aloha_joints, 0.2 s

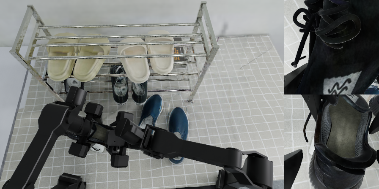R joints 69 96 73 -18 0 -19, 172 148 163, 27 71 -65, 96 -14 25, 86. L joints -14 70 62 -75 15 -86, 191 203 159, 5 -28 -96, 94 -30 14, 72. Camera -20 37 864, 47 -2 -88, -4 -100 0
[-0.240, 1.219, 1.081, -1.314, 0.260, -1.499, 0.84, 1.198, 1.668, 1.276, -0.318, -0.003, -0.335, 1.00]

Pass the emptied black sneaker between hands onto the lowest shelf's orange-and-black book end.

[-0.240, 1.219, 1.081, -1.314, 0.260, -1.499, 0.37, 1.198, 1.668, 1.276, -0.318, -0.003, -0.335, 0.98]
